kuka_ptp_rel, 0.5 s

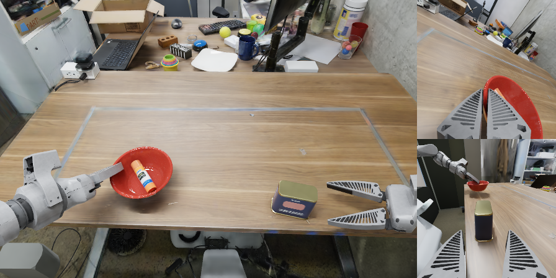R joints -49 -55 -20 -102 34 -5 52, 462 -52 63, 25 90 -37, 97 -26 1, 93. L joints 64 52 -33 -83 -56 52 -39, 543 507 87, 78 -37 -50, -10 -86 49, 9. Camera 145 244 632, 68 2 -73, 2 -100 -1

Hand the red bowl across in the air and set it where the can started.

R: PTP_REL {A1 1.41, A2 2.33, A3 -1.36, A4 -0.51, A5 -1.65, A6 -1.96, A7 -1.01}
R: GRIP(94.4)
L: PTP_REL {A1 -0.27, A2 -0.93, A3 0.70, A4 1.29, A5 -0.13, A6 -0.45, A7 0.26}
L: GRIP(0.2)
